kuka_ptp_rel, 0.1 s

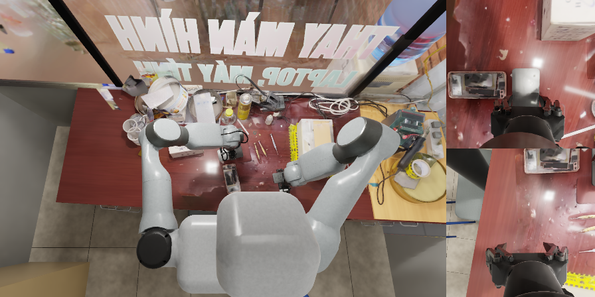R joints 57 63 -149 125 60 -17 0, 259 -258 78, 0 1 -100, 98 17 0, 89. L joints 153 83 -77 -79 97 -46 -9, 438 -11 38, 0 -1 -100, 98 20 0, 66. Camera 64 28 1342, 29 0 -96, 0 -100 0

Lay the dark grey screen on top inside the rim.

R: GRIP(88.9)
L: PTP_REL {A1 0.23, A2 -0.60, A3 -0.47, A4 -1.70, A5 -6.89, A6 -0.08, A7 6.52}
L: GRIP(60.9)
